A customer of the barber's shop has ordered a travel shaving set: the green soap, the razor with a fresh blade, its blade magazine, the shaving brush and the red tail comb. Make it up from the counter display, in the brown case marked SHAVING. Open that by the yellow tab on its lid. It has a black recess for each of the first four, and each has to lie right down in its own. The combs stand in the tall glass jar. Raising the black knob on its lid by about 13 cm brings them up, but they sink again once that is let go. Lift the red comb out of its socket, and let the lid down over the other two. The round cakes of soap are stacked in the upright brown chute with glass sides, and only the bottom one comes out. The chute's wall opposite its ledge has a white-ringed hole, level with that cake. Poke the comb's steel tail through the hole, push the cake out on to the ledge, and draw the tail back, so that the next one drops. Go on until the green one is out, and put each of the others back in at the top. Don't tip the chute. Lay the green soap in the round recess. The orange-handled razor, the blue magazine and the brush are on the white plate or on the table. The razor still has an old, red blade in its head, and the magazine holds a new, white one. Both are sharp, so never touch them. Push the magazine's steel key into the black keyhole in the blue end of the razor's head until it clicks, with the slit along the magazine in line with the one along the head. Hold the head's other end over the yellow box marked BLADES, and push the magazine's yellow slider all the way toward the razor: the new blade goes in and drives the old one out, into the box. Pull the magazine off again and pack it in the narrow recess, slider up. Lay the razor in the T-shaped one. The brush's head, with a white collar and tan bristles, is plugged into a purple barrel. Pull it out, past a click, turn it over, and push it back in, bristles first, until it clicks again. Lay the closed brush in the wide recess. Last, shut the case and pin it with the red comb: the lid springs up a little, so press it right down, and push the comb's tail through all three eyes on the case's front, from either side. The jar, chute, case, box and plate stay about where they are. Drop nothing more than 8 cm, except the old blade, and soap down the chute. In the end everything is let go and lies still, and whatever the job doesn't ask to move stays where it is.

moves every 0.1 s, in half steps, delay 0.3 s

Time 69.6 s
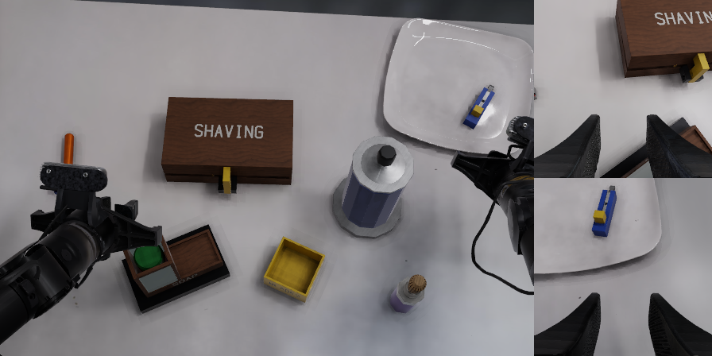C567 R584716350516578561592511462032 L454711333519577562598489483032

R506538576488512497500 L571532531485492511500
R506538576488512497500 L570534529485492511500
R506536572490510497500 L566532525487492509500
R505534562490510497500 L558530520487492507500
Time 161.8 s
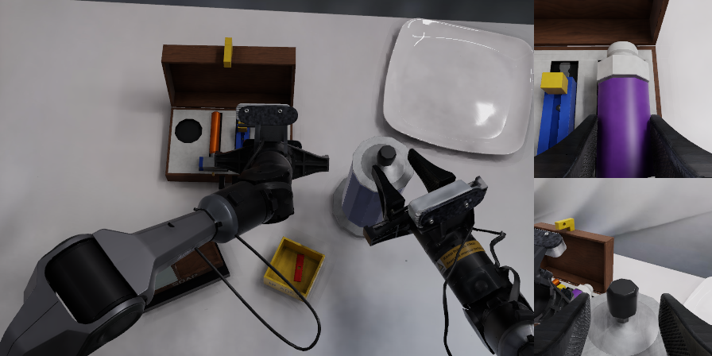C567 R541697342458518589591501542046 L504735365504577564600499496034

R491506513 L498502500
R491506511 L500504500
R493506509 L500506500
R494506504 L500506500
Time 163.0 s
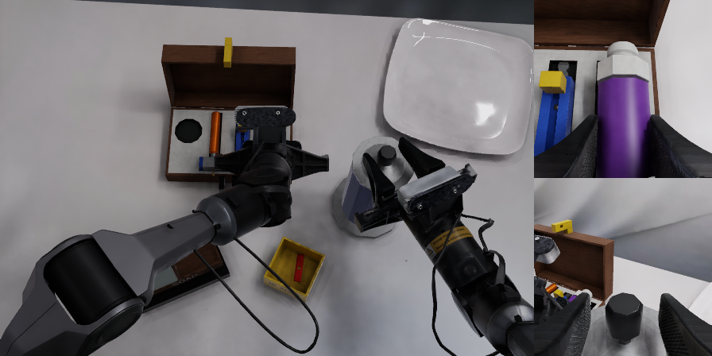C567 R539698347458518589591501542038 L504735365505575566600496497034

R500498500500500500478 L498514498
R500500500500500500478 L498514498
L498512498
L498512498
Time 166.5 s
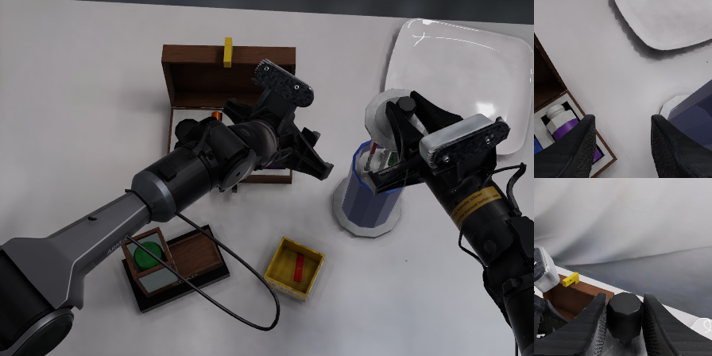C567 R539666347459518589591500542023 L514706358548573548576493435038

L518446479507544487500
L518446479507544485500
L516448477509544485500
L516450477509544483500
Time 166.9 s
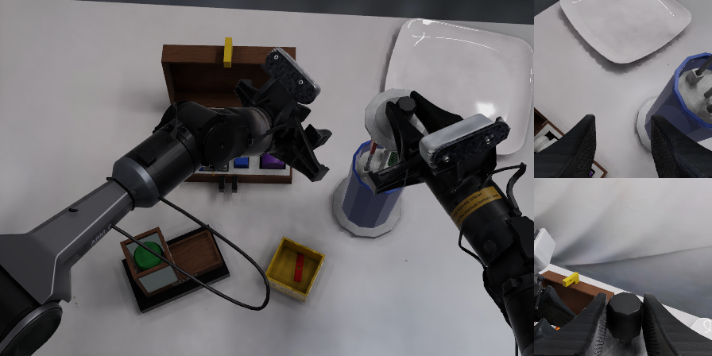C567 R539666347459518589591500542023 L518699356562569537557493418038

L514454477509544483500
L514456475507544481500
L512464475507542481500
L510470477505538484500
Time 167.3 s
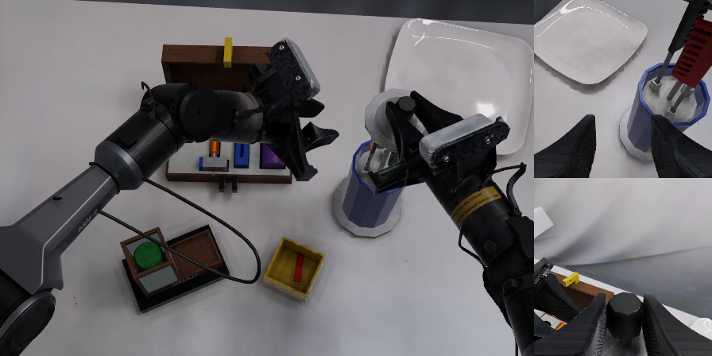C567 R539666347459518589591500542023 L521691353575562524535494406038

L507476481503530486500
L505478484503526488500
L505480484501524488500
L505478484501524486500
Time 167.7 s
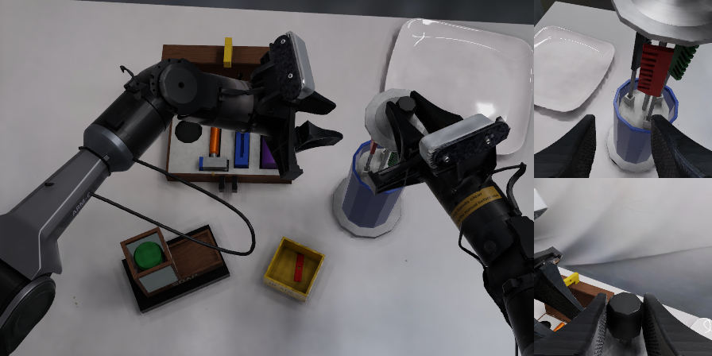C567 R539666347459518589591500542023 L522686349583555509513497401038

L503480486501520488500
L503482486501518488500
L503482488501518488500
L503484490499514490500
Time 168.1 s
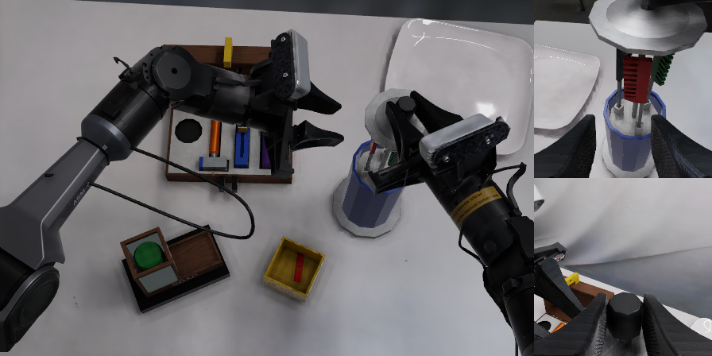C567 R539666347459518589591500542023 L523683348586551501501499400038

L502488494497508492500
L500490496498504494500
L500492498498502494500
L500492498496502496500
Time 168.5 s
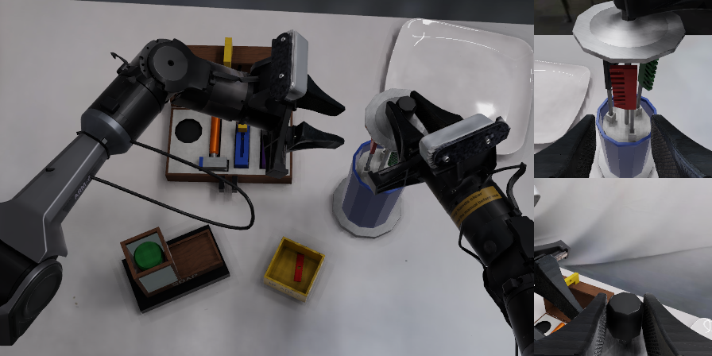C567 R539666347459518589591500542023 L524682346588548495493501400038

L500492498496502496500
L500494498
L500496498
hold
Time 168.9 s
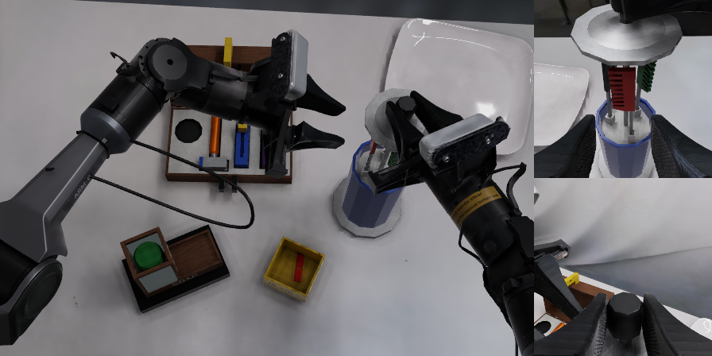C567 R539666347459518589591500542023 L524682346588547494492502400038

hold
hold
hold
L516508499498502500500
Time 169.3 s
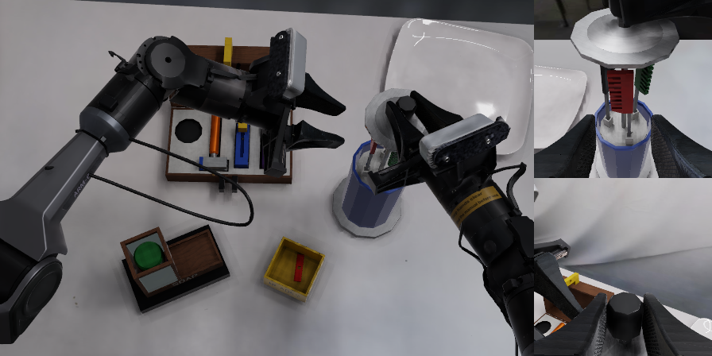C567 R539666347459518589591500542023 L524681346589546493492501400038

L534514497496502500500
L544520497494502500500
L548522492494502500500
L543520491494502500500
L534514493
L528510496
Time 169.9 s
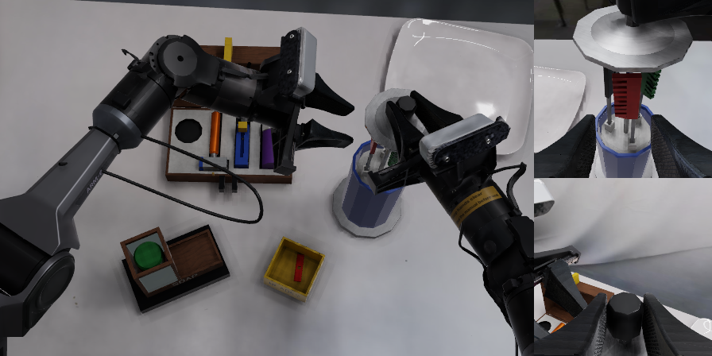C567 R539666347459518589591500542023 L527683347588546491491498400038

L524506498
L522506498
L522506500
L520506500
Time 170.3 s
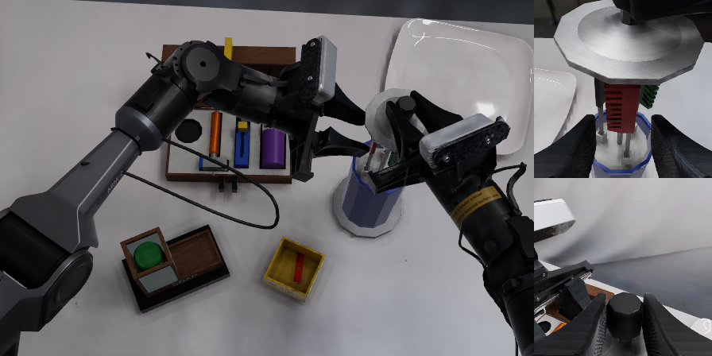C567 R539666347459518589591500542023 L532686345588546488489495401038

L520504500
L518504501
L514502501
L510502501
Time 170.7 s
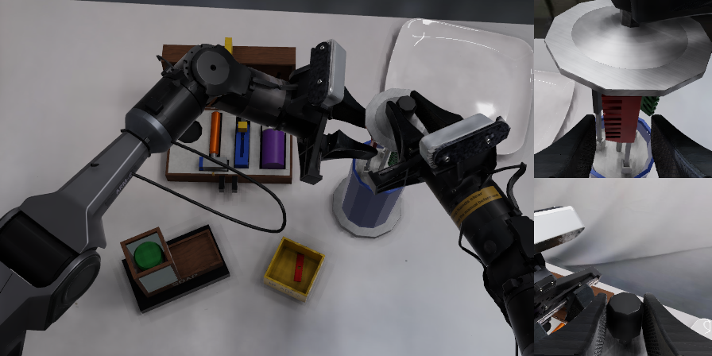C567 R539666347459518589591500542023 L535687345588546488489495401038

L506500502
L506500502
L506500502502498500462
L506500502502498500462
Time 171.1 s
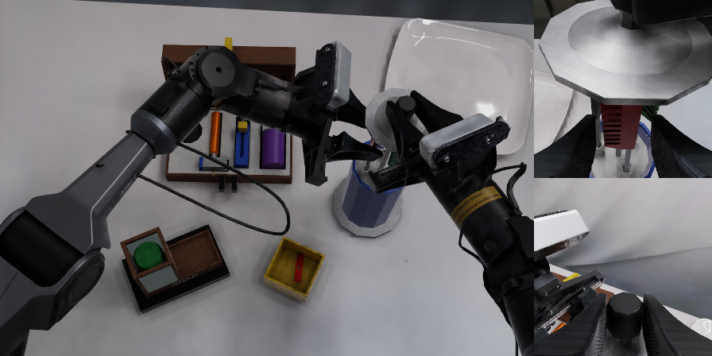C567 R539666347459518589591500542023 L536688345588546488489495401038

L504500502502500500478
L504500502502500500479
L504500500502500500479
L502500500502500500479
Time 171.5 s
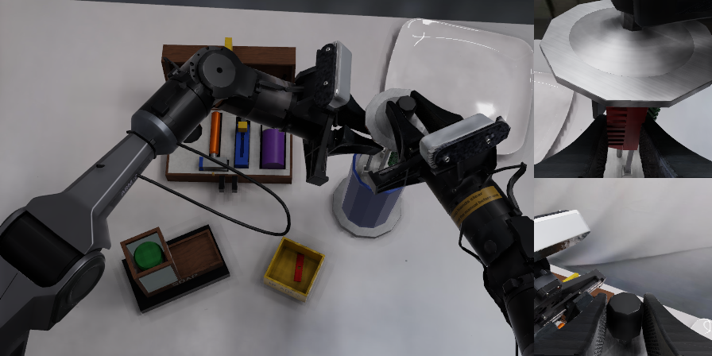C567 R539666347459518589591500542023 L536688345588545488489495401022

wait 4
L500500496504500498490
L500498494508500495490
L498498496506500496490
hold
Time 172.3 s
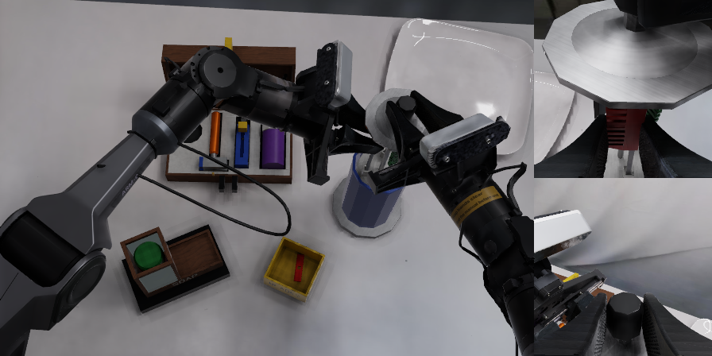C567 R539666347459518589591500542023 L537688345588546489490495401021

L500496498
L498490498
L498488498
L498484500
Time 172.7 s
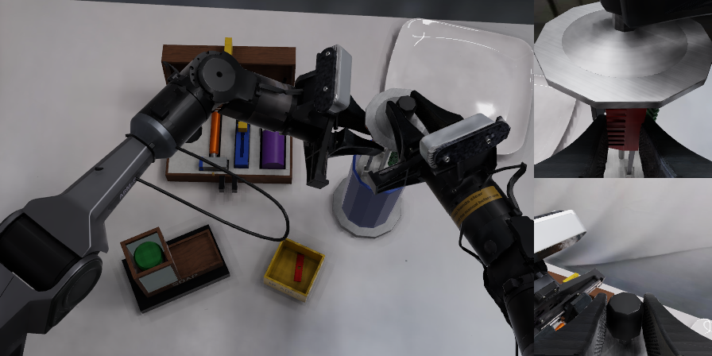C567 R539666347459518589591500542023 L536688345589545490489499401021

L498480498
L498476498
L498472498
L498470498
L498474498
L498478496
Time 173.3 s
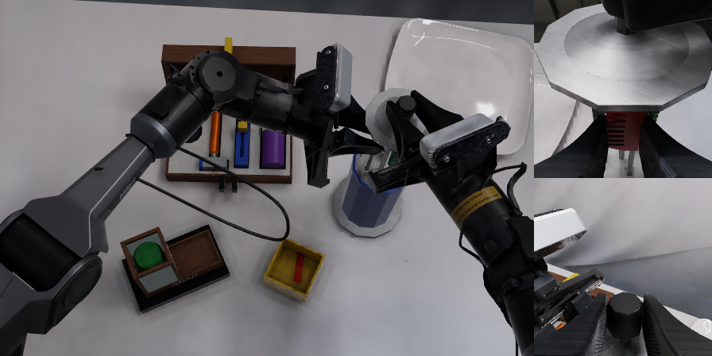C567 R539666347459518589591500542023 L537687345589545490490498401021

L498482498
L498484498
L498484498
L498484498
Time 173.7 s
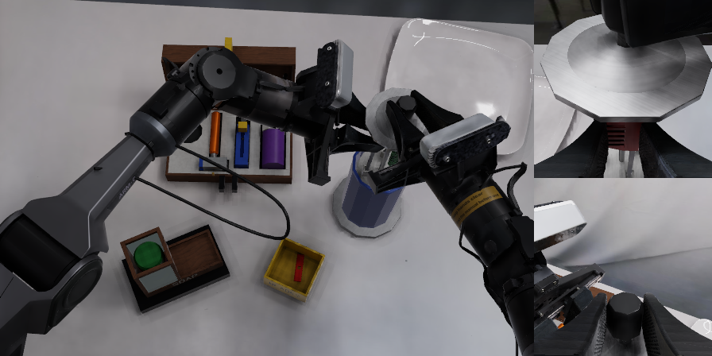C567 R539666347459517589591500542023 L537686345589545490490498401021

L498486498
L498488498
L498490498
L498492498
L498496498
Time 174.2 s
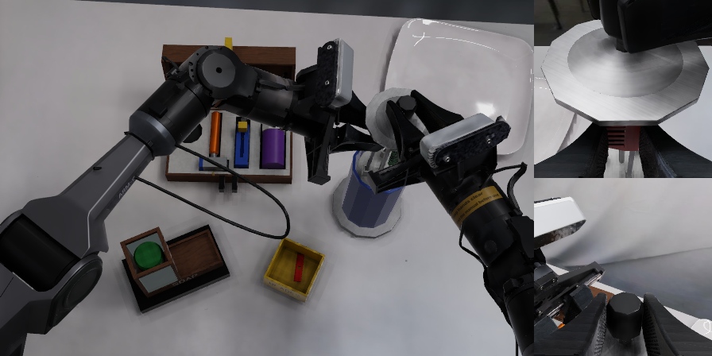C567 R539666347459517589591500542023 L537685345589545490490499401021

hold
hold
L498506500
L498508502
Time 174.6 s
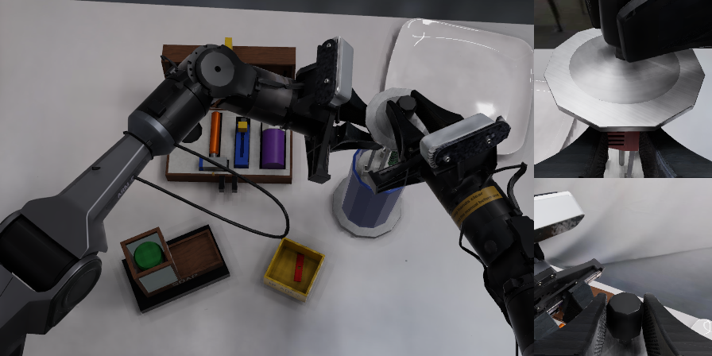C567 R539666347459517589591500542023 L537683345589544490490499401021

L498508502
L498508502
L498508500
L498506500
L492508505500500496490
L487508507499500490490
L482508503499500484490
L478502506498500480490
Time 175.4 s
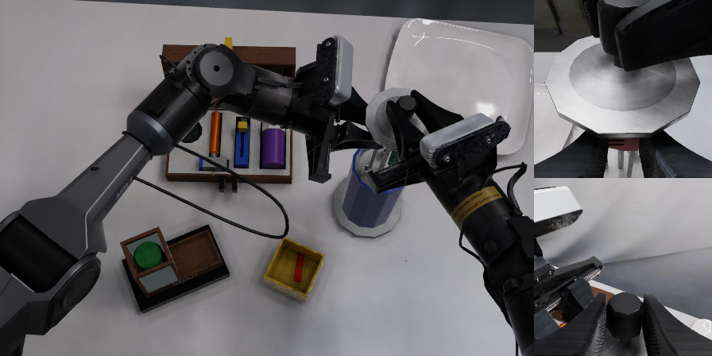C567 R539666347459517589591500542023 L537683344590543490490499401021

L483502507499498482490
L487502507499498488490
L488500507500498494490
L490492507
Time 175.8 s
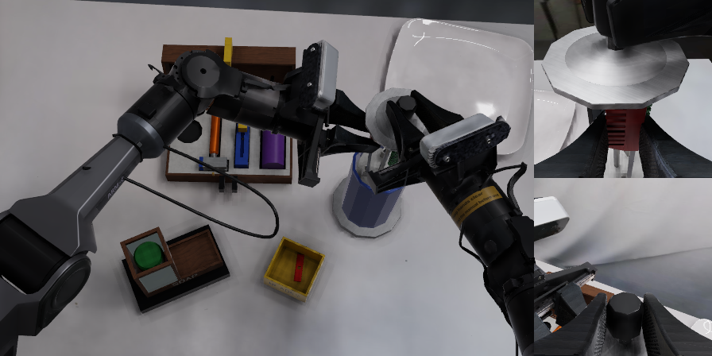C567 R539666347459517589591500542023 L534684344593536488488498401021

L490486507
L494486504
L496488502
L496490502
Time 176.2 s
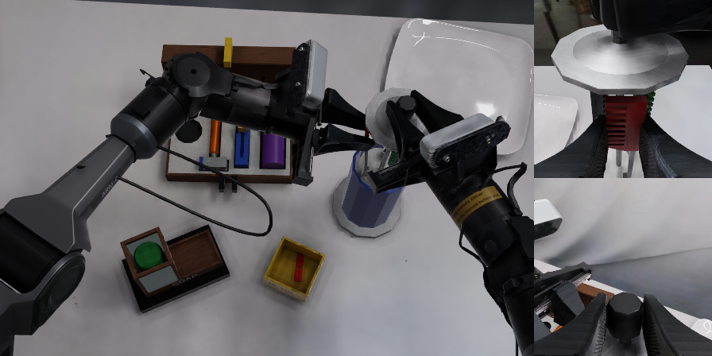C567 R539666347459517589591500542023 L533684345594533489489498401021

L498492502
L498492502
L498492502
L496494502
L498496502
hold
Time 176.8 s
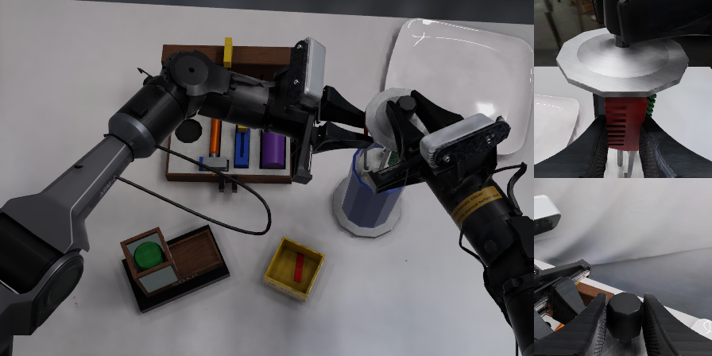C567 R539666347459517589591500542023 L533683345594532489489498401021

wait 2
L486496501
L470492504
L446486506
L426482508
L418486506494498500490
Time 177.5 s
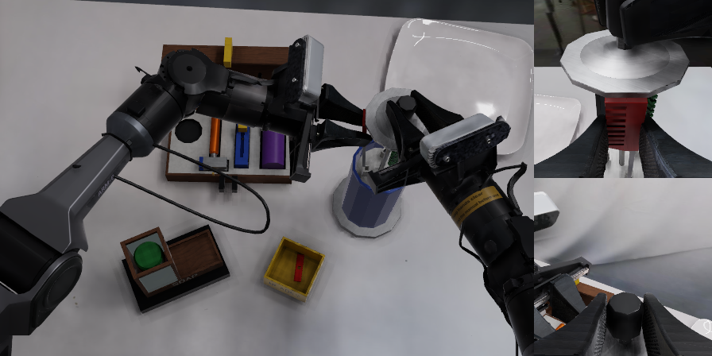C567 R539666347459517589591500542023 L532682346594532490490499401021

L416490506488494501490
L440498501488494503490
L444502504480486502490
L440504509470478500490
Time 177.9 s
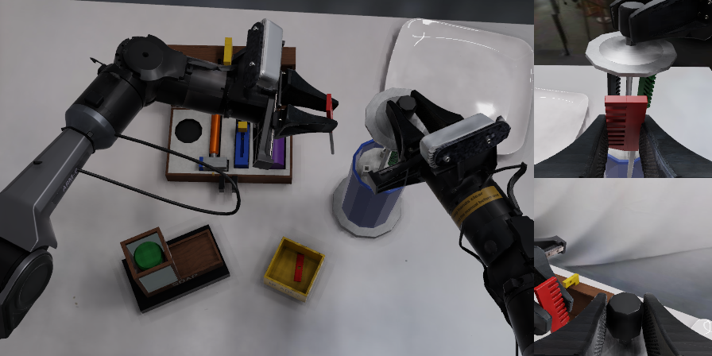C567 R539666347459517589591500542023 L520677348595532492492498400021

L431508511464472501490
L425508520464468499490
L422510524466464497490
L422512526465462495490
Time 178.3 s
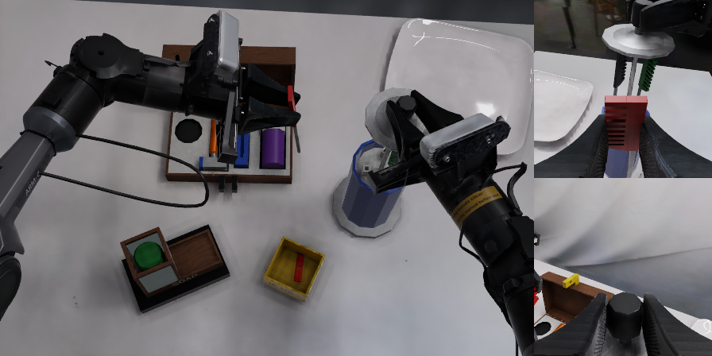C567 R539666347459517589591500542023 L509676349595532497501488401021

R500518500 L424516524465460495490
R500538500 L424520524465460495490
R500562502 L427524518465462495490
R500578502 L429526515465462495490
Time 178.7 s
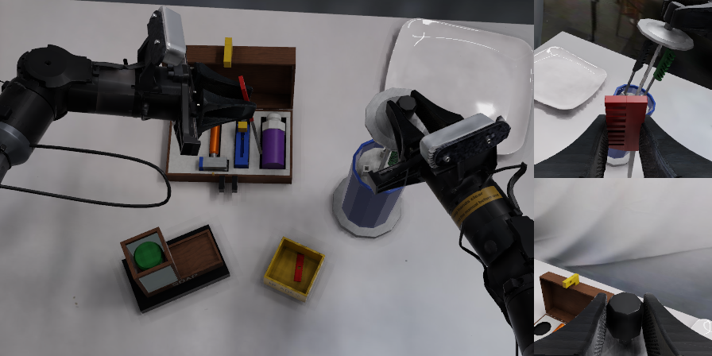C567 R539666347459517589591500542023 L495676352594532510520470407021

R500584502 L433528511466462497490
R500586502 L434532507465464495490
R500588502 L438534501463464495490
R502588500 L440538497463464495490
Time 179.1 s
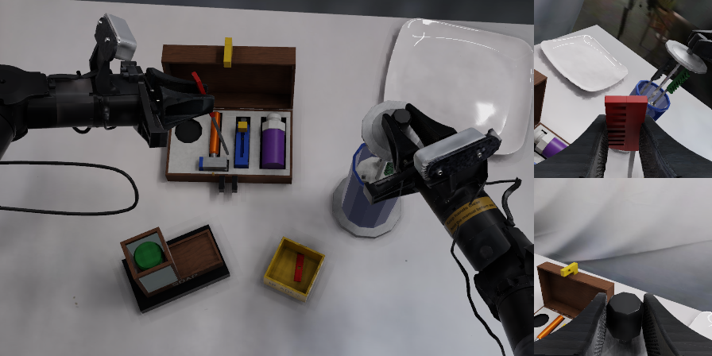C567 R539675347459517589591500542023 L482678355591533524538454420021

R502576500 L443538492463464495490
R500566500 L445540490461466495490
R500552500 L447540486461466495490
R500544500 L448542482461466495490
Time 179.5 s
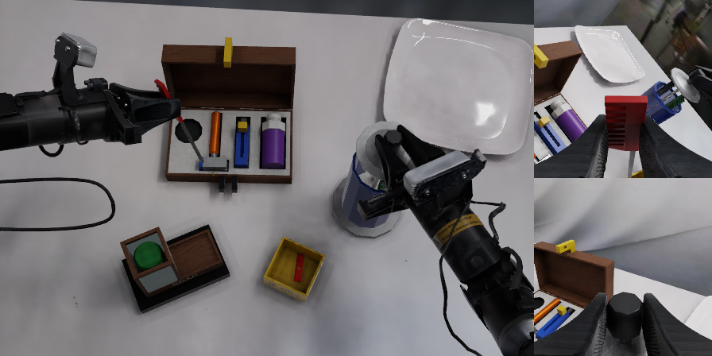C567 R539689347458517589591500542023 L471682354586537535551440439021

R500528500 L450544476461468495490
R500516500 L452546472461468495490
R500508500 L453546467461468495490
R500506500 L453546467461468493490
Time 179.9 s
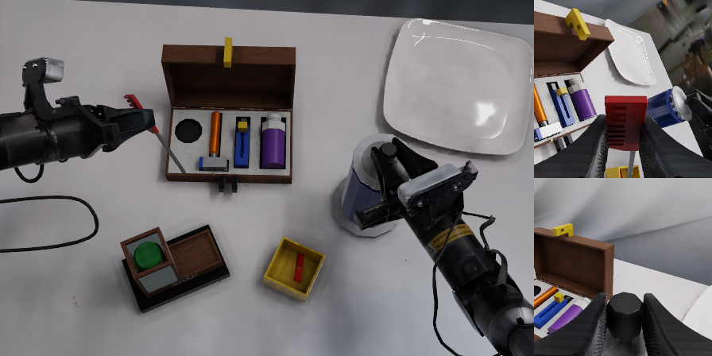C567 R539696347458517589591500542023 L463686352580542543558427463021

R500506500500500500523 L455544465461468493490
R500506500500500500524 L457542461461468493490
R500504498500500500518 L457540459461468493490
R502508498 L457540457463468493490
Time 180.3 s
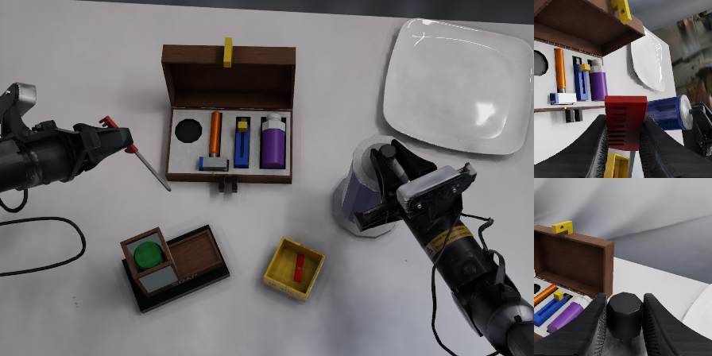C567 R539697347458517589591500542025 L455691346574547548559420489021

R502510498 L458540455463468491490
R502510498 L460540453463468491490
R502510498 L460540453463468491490
R502508498 L462538451463468491490
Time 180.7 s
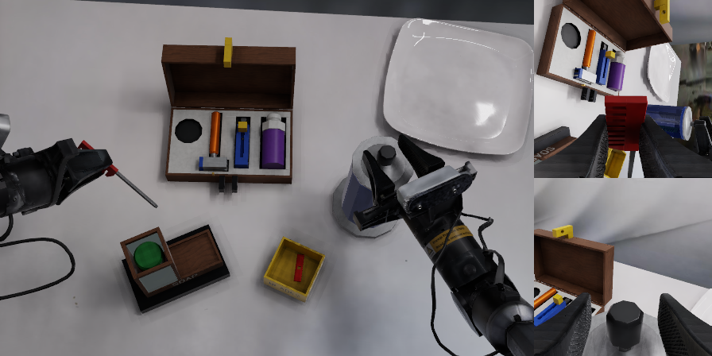C567 R539696347458515590591499542045 L448695340568554551554417516021

R510504479 L464538449461468491490
R519500460 L466538446461470491490
R507490437495502488507 L470538444463470489490
R492480426494506478507 L472538444463470489490
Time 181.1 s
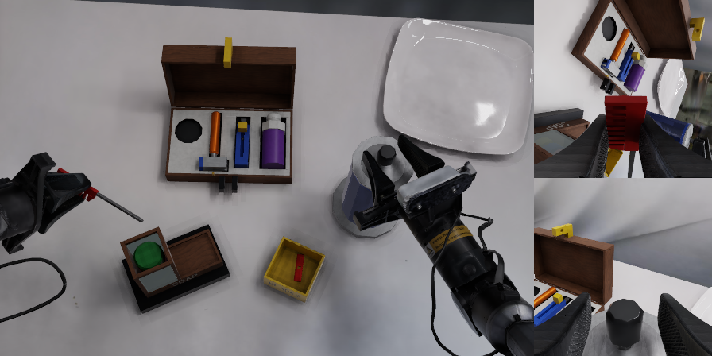C567 R539697347458516589591500542045 L441699333561560553544420541021

R465488435494502472500 L474538446463470489490
R446502448494500470500 L476538448465470491490
R455506467494500478500 L485534459473480492490
R452514478492496481500 L487532463475482494490
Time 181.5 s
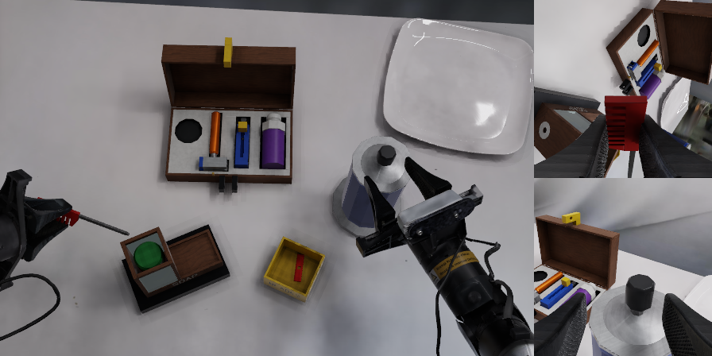C567 R538696337460522589591494542052 L435703325554566552529427562021

R440518483490492481500 L487532463475480494490
R435516487492488481500 L487532463475480494490
R429518491490484479500 L487536461473478492490
R425524492488482477500 L487540459471476492490
